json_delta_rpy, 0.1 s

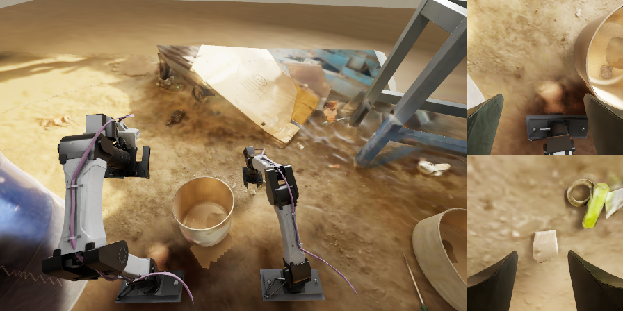R 463 -153 24, 21 -4 -98, 3 -100 5, 53. L 278 305 389, 49 0 -87, -1 -100 0, 87. Camera -104 -23 923, 66 -2 -75, -1 -100 2

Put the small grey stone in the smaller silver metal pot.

{"right": {"position": {"x": -0.8, "y": -1.0, "z": -3.3}, "rotation": {"roll": -0.2, "pitch": 0.3, "yaw": 0.0}, "grip": 0.62}}
